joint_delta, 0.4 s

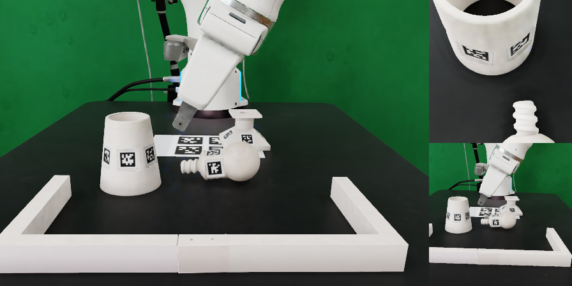R joints 0 14 0 -140 -46 141 2, 447 -44 106, -8 -45 -89, -99 14 1, 79. Camera 989 -35 231, -95 5 -30, 4 100 2

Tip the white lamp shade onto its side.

R526511481530437411553501
